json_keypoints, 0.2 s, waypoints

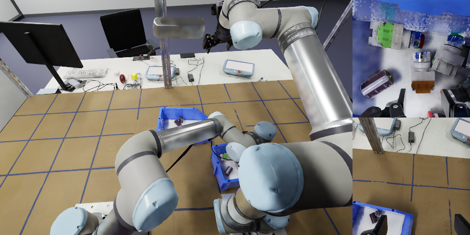R 579 -243 547, 50 0 -87, 9 -99 5, 87. L 245 -375 92, 5 0 -100, 27 -96 1, 48. Camera -125 -33 915, 66 -1 -75, -5 -100 -3
{"right": {"points": [519.1, -243.3, 650.4, 574.3, -189.5, 543.9, 584.1, -296.4, 549.2]}, "left": {"points": [238.9, -374.7, 212.0, 253.6, -407.4, 92.5, 235.6, -341.9, 91.7]}}

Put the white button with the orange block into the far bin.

{"right": {"points": [519.0, -243.3, 650.4, 574.1, -189.4, 543.8, 584.0, -296.4, 549.2]}, "left": {"points": [242.1, -373.9, 198.9, 257.0, -406.8, 79.5, 238.6, -340.6, 78.7]}}
